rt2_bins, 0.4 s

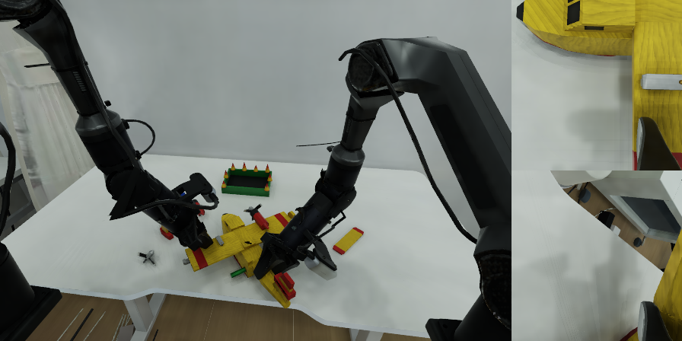R 180 -39 43, -40 58 -71, -41 58 71, 30. L 217 95 96, 29 -41 -87, -80 -59 1, 28. Camera -175 -57 511, 85 9 -52, 11 -99 0

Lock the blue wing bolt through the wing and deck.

0 128 128 128 128 128 128 255 162 138 135 118 116 130 197
